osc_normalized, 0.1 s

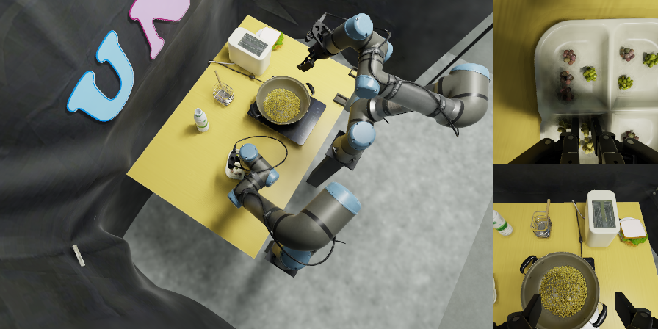R 379 -363 414, 47 0 -88, 1 -100 0, 87. L 368 68 18, 0 -1 -100, 35 -94 0, 18. Camera 196 374 1440, 13 -22 -97, -85 -53 1

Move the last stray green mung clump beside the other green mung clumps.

[0.000, 0.000, 0.000, 0.000, 0.000, 0.000, -0.99, 0.000, 0.000, 0.054, 0.000, 0.000, 0.000, 0.45]
